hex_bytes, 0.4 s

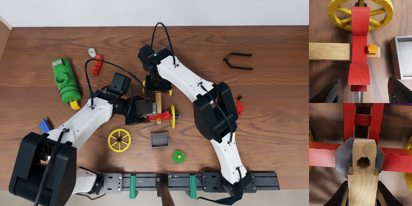R 14 739 320, -1 100 0, 100 1 2, 23. L -32 698 196, 63 78 -1, 4 -4 -100, 48. Camera 794, 0 94 34, 100 0 0

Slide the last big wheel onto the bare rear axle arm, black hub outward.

8048256BA8A98057DFEB482486873B7BF7628477C5
